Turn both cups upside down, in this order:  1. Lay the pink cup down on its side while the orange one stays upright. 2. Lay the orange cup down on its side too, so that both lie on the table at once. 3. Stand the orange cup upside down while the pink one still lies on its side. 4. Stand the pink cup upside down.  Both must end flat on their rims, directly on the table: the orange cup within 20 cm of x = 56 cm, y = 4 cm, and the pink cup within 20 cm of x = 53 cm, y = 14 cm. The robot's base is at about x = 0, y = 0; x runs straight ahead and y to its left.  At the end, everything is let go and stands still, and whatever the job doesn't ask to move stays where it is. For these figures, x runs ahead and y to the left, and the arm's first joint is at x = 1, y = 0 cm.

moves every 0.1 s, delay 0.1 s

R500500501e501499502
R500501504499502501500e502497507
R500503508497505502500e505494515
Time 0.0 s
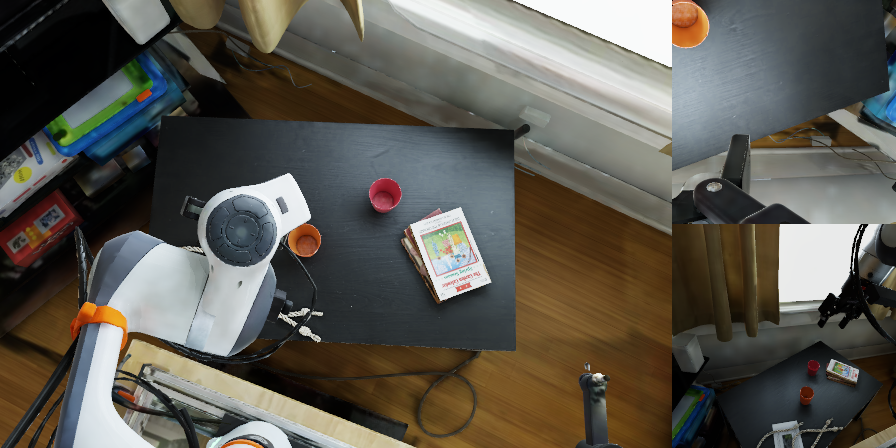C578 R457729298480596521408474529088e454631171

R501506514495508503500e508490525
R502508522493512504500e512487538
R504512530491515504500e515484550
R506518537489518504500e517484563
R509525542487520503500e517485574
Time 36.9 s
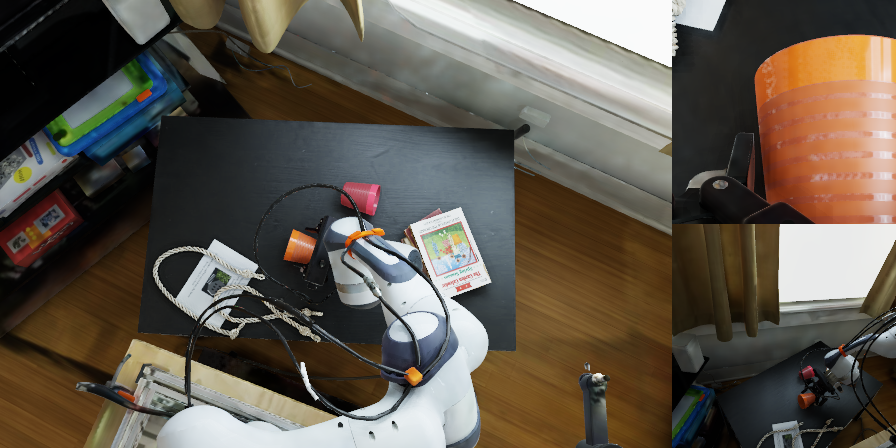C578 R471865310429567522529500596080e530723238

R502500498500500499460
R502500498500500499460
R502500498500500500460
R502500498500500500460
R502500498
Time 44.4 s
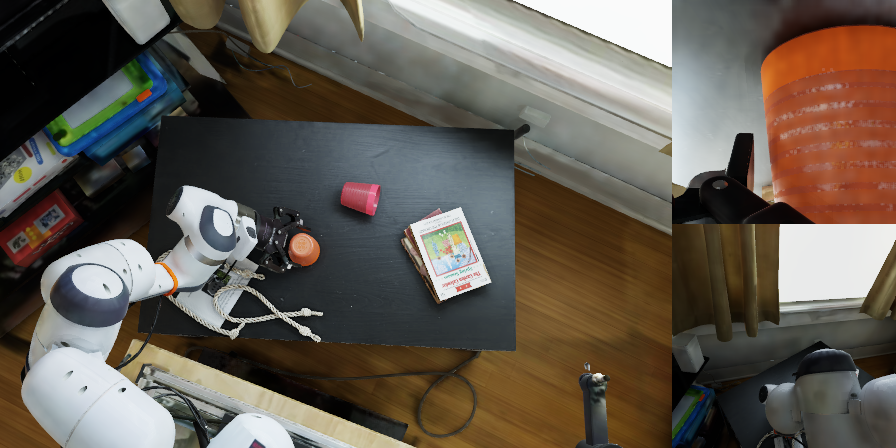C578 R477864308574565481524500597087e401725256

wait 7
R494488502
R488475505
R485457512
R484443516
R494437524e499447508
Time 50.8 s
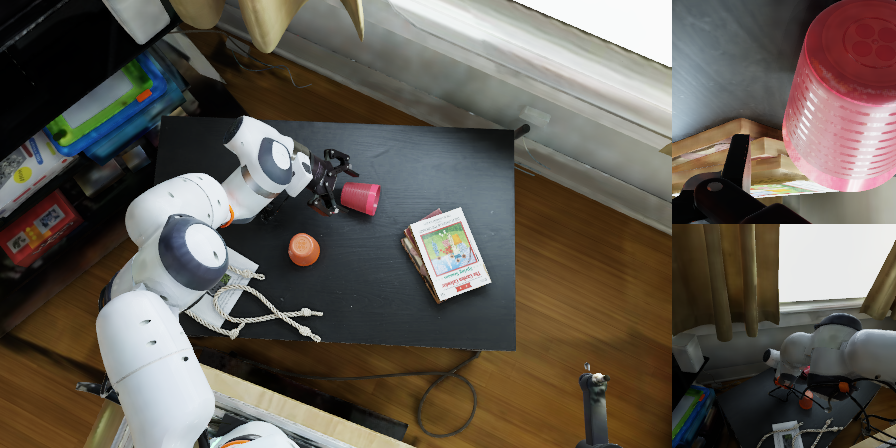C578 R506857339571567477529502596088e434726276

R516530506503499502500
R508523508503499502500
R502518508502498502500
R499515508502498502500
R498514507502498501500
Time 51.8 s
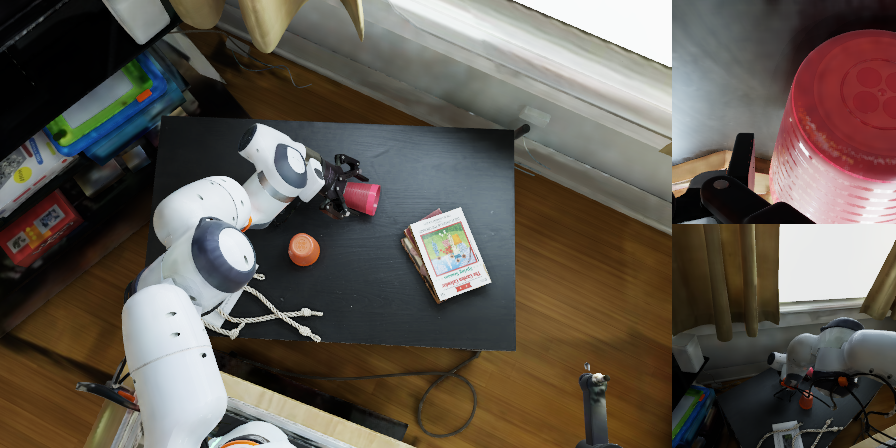C578 R511865339571567479528501596080e441732277

R500502502501500501460
R498500501500500501460
R498500500500500500460
R498500499500500500460
R498500499
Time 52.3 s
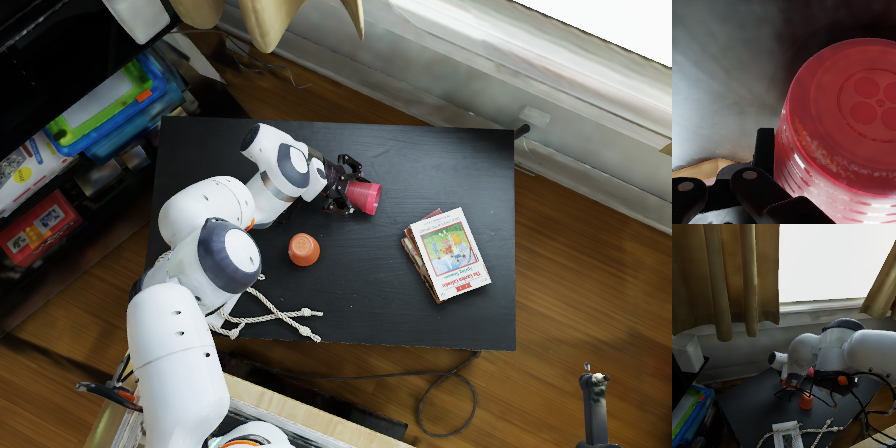C578 R512866340570568479528500596069e443732277

R498500499
R498500499
R498500499
R496490499
R494480500500500501490
R494473500501501505490
R495467497502502508490
R496467494503503515490
R495469490503503521490e517430515
R494476487504504526490e531430515
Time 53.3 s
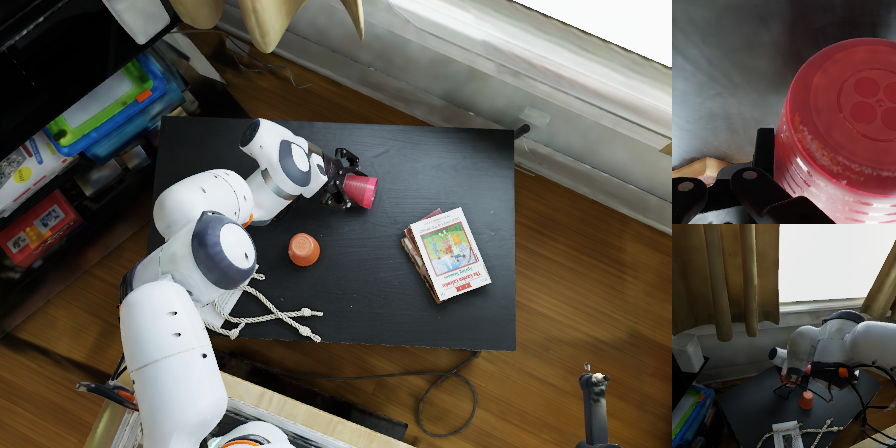C578 R509861344565574484528497596069e443725279

R494479486504504528490
R494482487505504528490
R492484487506503528490
R490487487506503529490
R490488486507503529490
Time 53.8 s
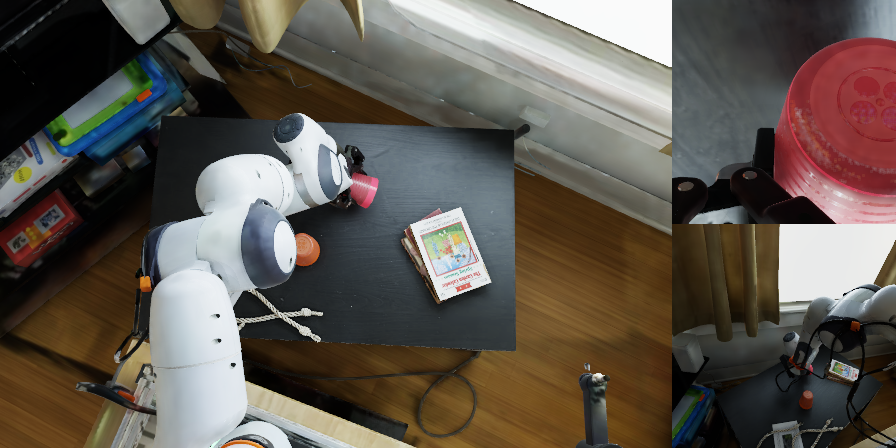C578 R508859344537592490533497594069e458708282

R490489486507503528490
R491489486508503528490
R490490486508502527490
R489491486509502527490
R489493486509502527490
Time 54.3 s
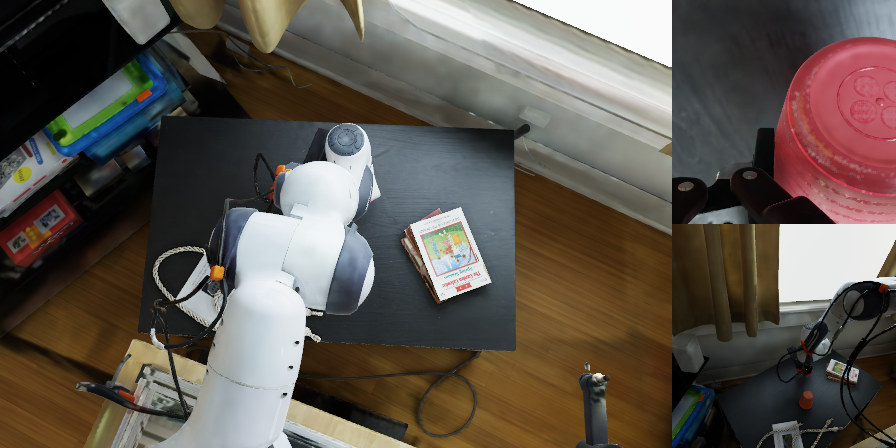C578 R505857344502600501539498592069e484701278

R488494485509502527490
R487497485510502526490
R485501486510502526490
R482505485510501527490
R479507486509501527490
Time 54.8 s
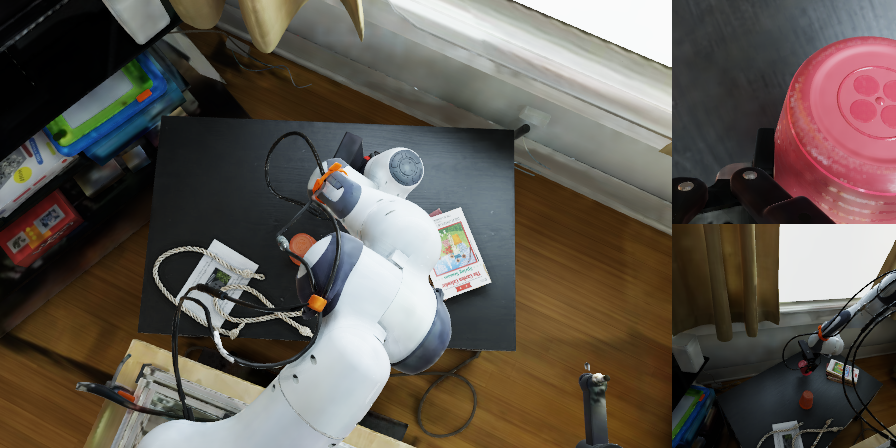C578 R504852344471594517543497590069e511702263

R478512487510501527490
R478515490510501527490
R478520492510501525490
R477524494509500523490
R476525495508500520490e502547484
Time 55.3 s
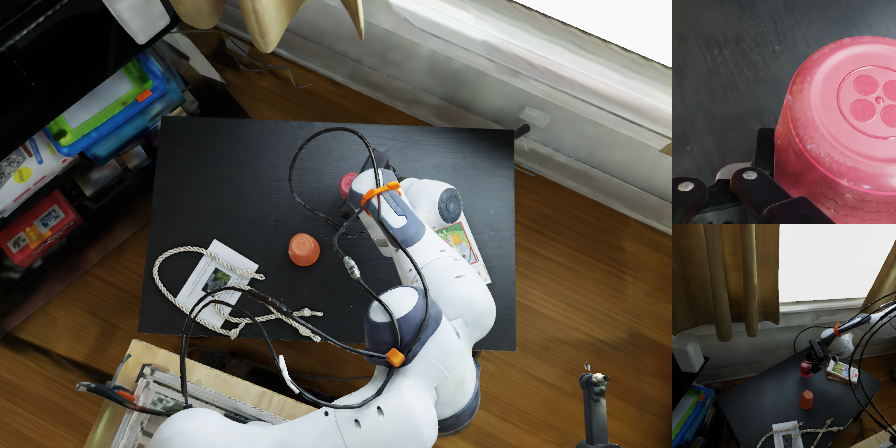C578 R503853342447579531547498588069e526715247

R475525496506499517490e495541494
R476523497504498513490
R476520498503498510490
R478517497501497508490
R479515495500497506490e489510513
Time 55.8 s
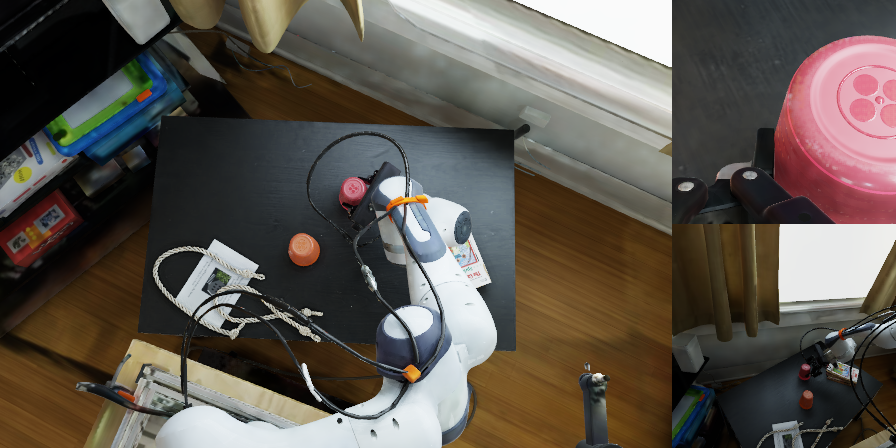C578 R502859343437568538550498587069e527727241

R479514494500497505490e489505515
R480515493499496504490
R480516491498495503490
R480517489497495502490
R480515488497496502490
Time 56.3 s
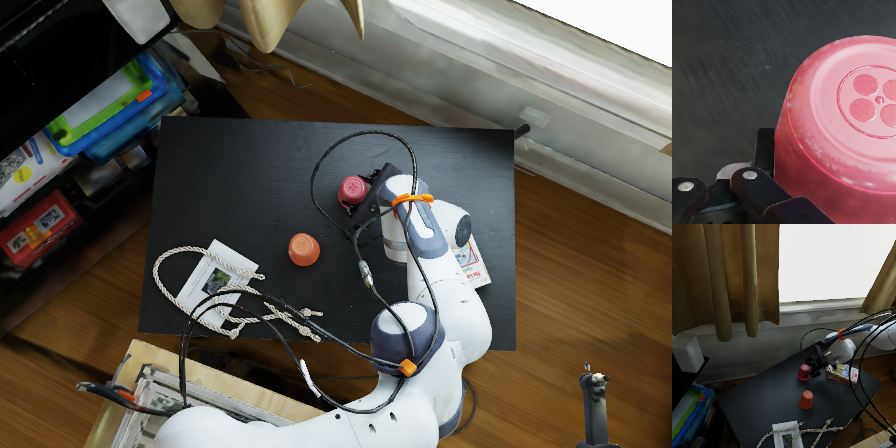C578 R502860344436565540551497586069e526729243

R480514488497496502490e491500514
R480512488498496502490e491499514
R481512488498495502490
R482510488497495502490
R482509488497495502490
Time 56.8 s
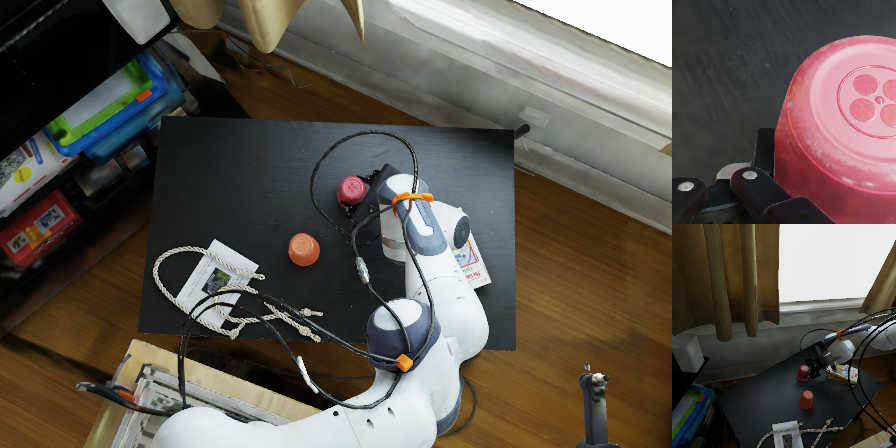C578 R501862344435564541551497586069e524730244

R485507489497496501490
R490504492498497501490
R496500495
R499500496
R501500497
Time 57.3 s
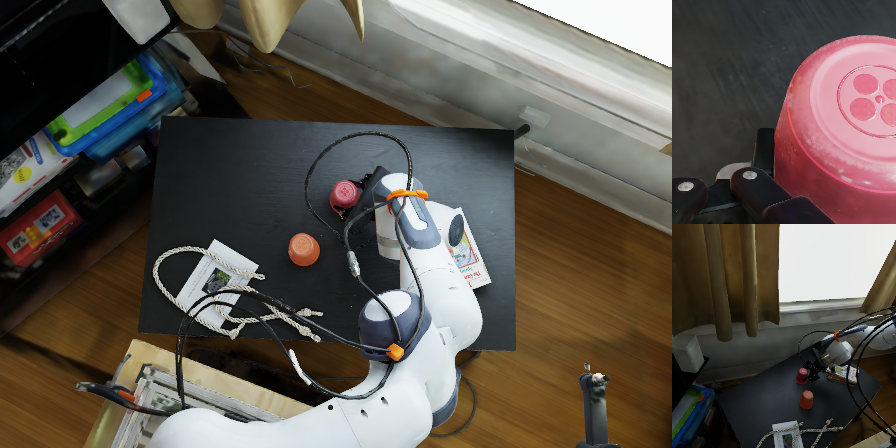C578 R497864342433564537548500588069e523730247

hold
hold
hold
hold
R500500500500500500520
R500500500500500500520
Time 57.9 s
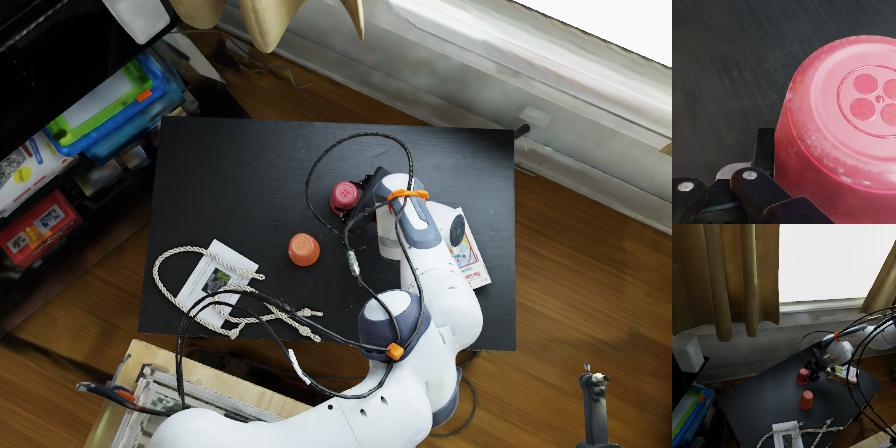C578 R497864341433565536548500588069e523729247

R500500500500500500520
R500499500500500500512
hold
hold
hold
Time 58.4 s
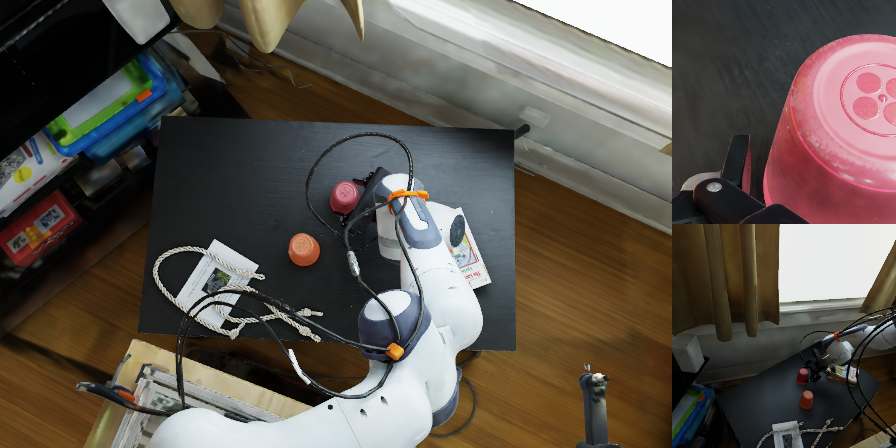C578 R497864341433565536548500588088e523728246

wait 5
R508490495
R517480490
R526465485
R532453480
R530444478
R525440478e518439483
R516444481e512443487
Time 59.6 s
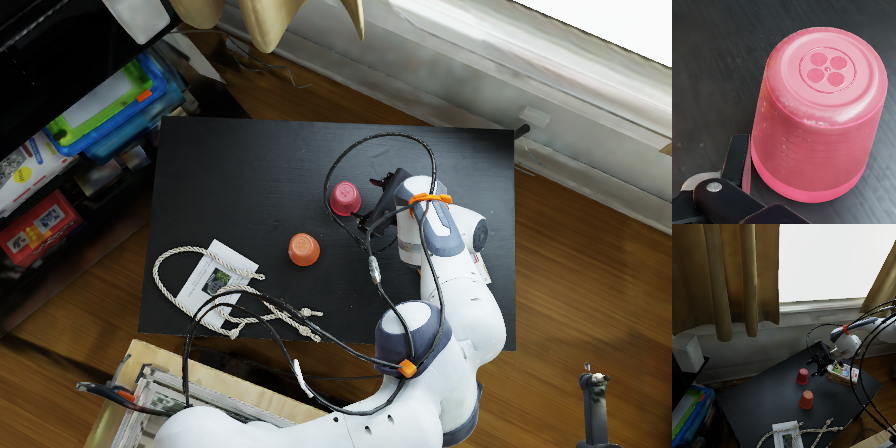C578 R508852338433564538549499587088e529719242

R509450485
R502468489
R497483491
R495494494
R496500496
